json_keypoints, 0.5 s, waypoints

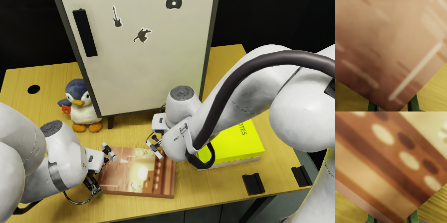R 374 -47 27, -3 4 -100, 85 52 -1, 32. L 274 249 32, -14 -14 -98, -84 -51 19, 33. Camera -99 61 954, 58 -10 -81, -16 -99 0
{"right": {"points": [377.3, -51.3, 147.1, 351.5, -60.7, 27.4, 396.0, -33.5, 27.1]}, "left": {"points": [290.5, 266.4, 149.7, 251.7, 235.9, 37.1, 296.0, 263.0, 26.9]}}

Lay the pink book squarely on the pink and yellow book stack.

{"right": {"points": [373.0, -40.6, 157.2, 347.5, -49.2, 37.5, 391.5, -22.2, 37.3]}, "left": {"points": [293.4, 254.6, 162.8, 254.5, 223.8, 50.4, 299.1, 250.9, 40.1]}}
